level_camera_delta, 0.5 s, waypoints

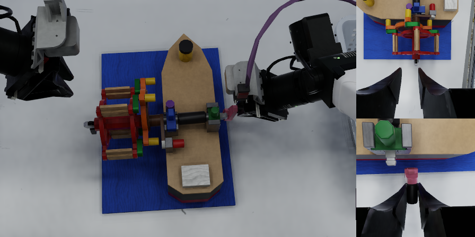R 125 781 330, -75 65 4, -6 -13 99, 16. L -158 608 299, 76 65 6, 7 0 -100, 24. Camera 860, 1 93 37, 100 -1 0

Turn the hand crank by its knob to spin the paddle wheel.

R509463485500501488485 L500500500501500500499
